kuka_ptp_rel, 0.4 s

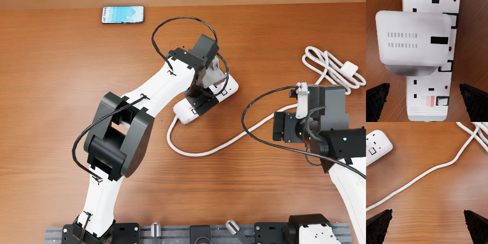R joints 4 63 49 -48 3 4, 268 -246 164, 49 -4 -87, -4 -100 2, 88. L joints -33 128 99 -51 5 23, 391 -10 46, 11 -15 -98, -82 -57 -1, 88. Camera 20 20 873, 33 2 -94, -1 -100 -2

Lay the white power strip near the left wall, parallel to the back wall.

R: GRIP(88.1)
L: PTP_REL {A1 0.02, A2 0.42, A3 -1.03, A4 1.63, A5 0.01, A6 0.02}
